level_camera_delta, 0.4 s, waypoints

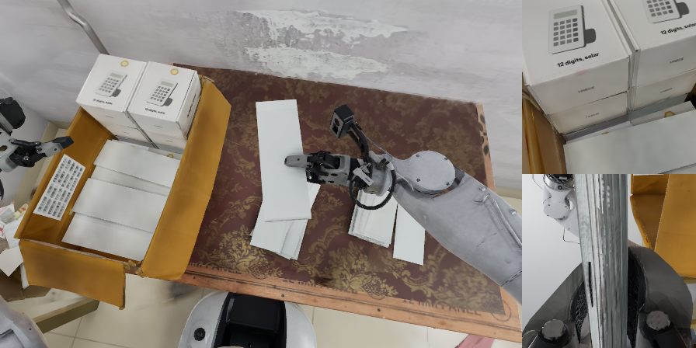R 56 510 209, -98 9 19, 9 100 -1, 16. L -413 464 280, 50 26 83, 85 2 -52, 120. Camera 849, 0 94 34, 100 0 0

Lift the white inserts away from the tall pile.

R482488497501497511484
